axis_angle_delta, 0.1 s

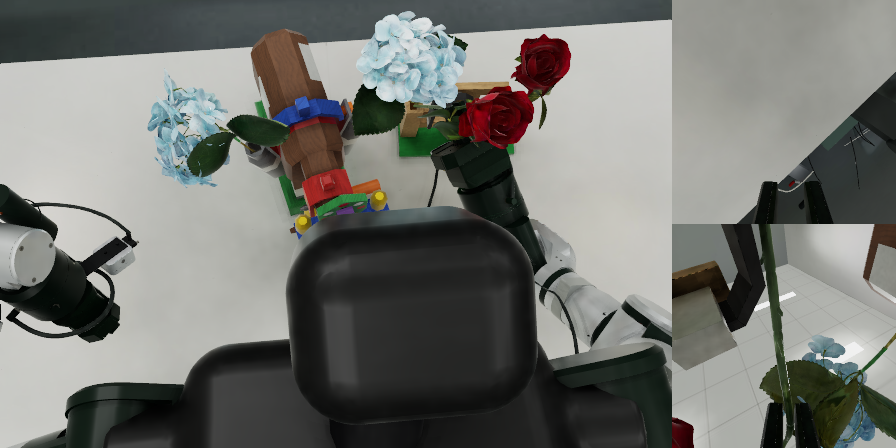R 421 -180 262, 82 35 44, -45 89 13, 6. L 167 357 201, -28 -21 -94, -60 -72 34, 16. Camera 60 26 1192, 22 -2 -98, -8 -100 0

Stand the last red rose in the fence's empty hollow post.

right position: 0.2 0.2 -0.9; rotation: 0.22 -0.23 0.95 0.1; gripper: 0.0
left position: 0.0 0.0 0.0; gripper: 1.6
